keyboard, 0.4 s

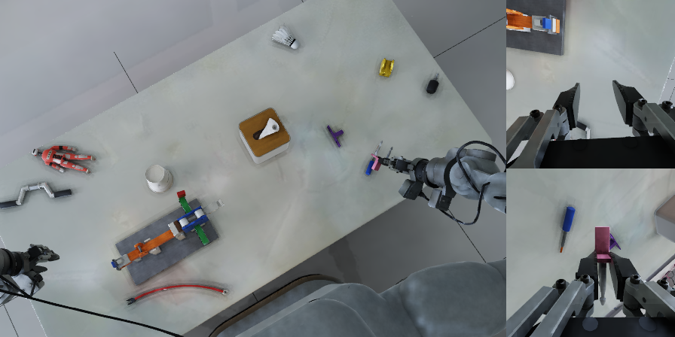R 347 1236 331, -43 82 38, -87 -49 8, 16. L -485 1165 62, 15 98 9, -73 17 -66, 36. Camera 1365, 0 97 24, 100 0 0

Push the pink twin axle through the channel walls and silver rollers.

R> a46 r11 s12 q4 j7 x16 L> d15 r3 w4 k2 q8 x2
